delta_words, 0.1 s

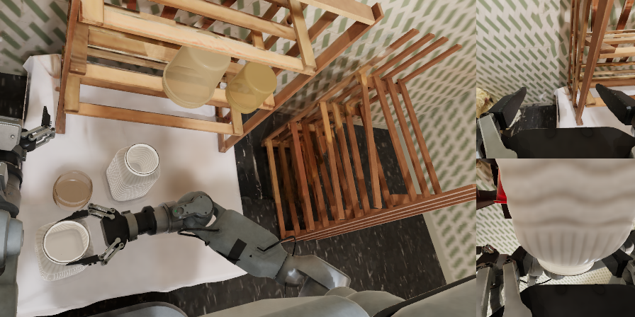R 22 791 127, -93 -5 -37, 37 0 -93, 87. L -117 723 383, -10 29 95, 100 1 10, 100. Camera 1028, 43 81 40, 88 -47 0

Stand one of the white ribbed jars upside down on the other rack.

R right 5 up 3 away 3 tipnear 1 cw 1 close 41
